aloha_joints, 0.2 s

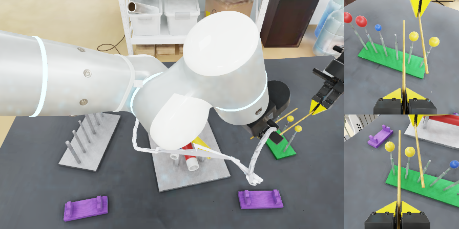R joints 7 -30 -4 91 -16 12 -106, 611 -367 106, -27 41 -87, 84 54 0, 3. L joints -25 -66 5 87 45 61 -1, 538 -195 108, 27 -40 -88, -84 -55 0, 4. Camera 183 23 592, 66 -1 -75, -2 -100 -1
[-0.429, -1.152, 0.086, 1.520, 0.782, 1.057, -0.020, 0.04, 0.127, -0.525, -0.072, 1.582, -0.281, 0.212, -1.853, 0.04]

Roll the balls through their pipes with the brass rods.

[-0.450, -1.117, 0.068, 1.523, 0.760, 1.019, -0.012, 0.00, 0.153, -0.508, -0.061, 1.555, -0.272, 0.165, -1.838, 0.00]
